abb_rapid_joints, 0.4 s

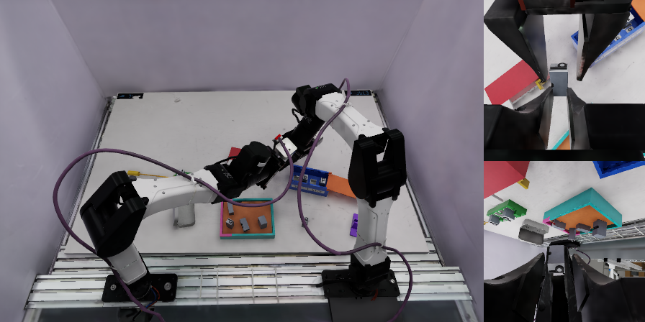R joints 17 116 102 -78 -26 64, 320 -96 146, -17 41 -90, -75 -64 -15, 36. L joints -55 98 64 1 -11 6, 301 -70 141, 63 -57 -53, -74 -64 -19, 19. Camera -172 7 881, 56 1 -83, -2 -100 -2
T_ROB_R: MoveAbsJ [17.3,116.4,102.0,-78.3,-26.4,64.5], vmax, fine, tool0;
T_ROB_R: g_MoveTo 35.9;
T_ROB_L: MoveAbsJ [-55.2,98.0,64.1,1.4,-11.0,5.7], vmax, fine, tool0;
T_ROB_L: g_MoveTo 18.7;

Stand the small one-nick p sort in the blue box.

T_ROB_R: MoveAbsJ [17.3,114.6,102.1,-77.8,-26.4,64.6], vmax, fine, tool0;
T_ROB_R: g_MoveTo 0.0;
T_ROB_L: g_MoveTo 0.0;
